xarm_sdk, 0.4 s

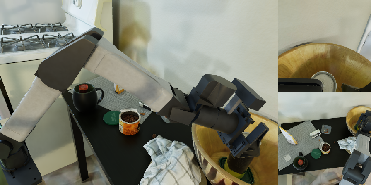R 461 -445 155, 69 -66 -30, -69 -72 0, 72. Camera 1 -464 503, 62 59 -52, 71 -70 6
arm.set_servo_cartesian([461.4, -444.7, 155.4, 179.8, -72.4, -43.6])
arm.set_gripper_position(830)

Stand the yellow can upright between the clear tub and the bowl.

arm.set_servo_cartesian([466.0, -447.9, 140.9, 179.9, -70.3, -43.7])
arm.set_gripper_position(835)
